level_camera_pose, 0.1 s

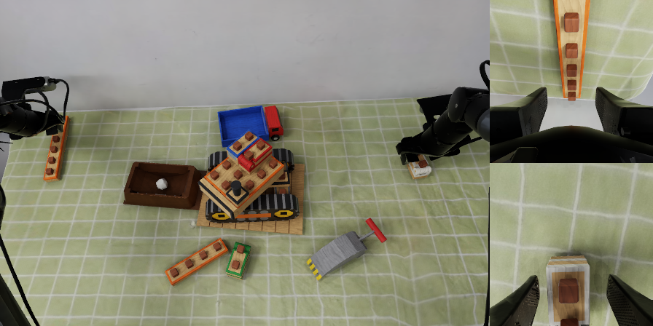R 351 683 441, -2 98 19, 99 -1 14, 57. L -506 645 526, -6 87 49, -99 0 -12, 54. Camera 711, -4 84 54, 100 5 0
R588671360498598519599499514057 L373661381494587549401500488054

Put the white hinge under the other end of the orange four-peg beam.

R587673360498598517599500515057 L373661381494587549401500487055
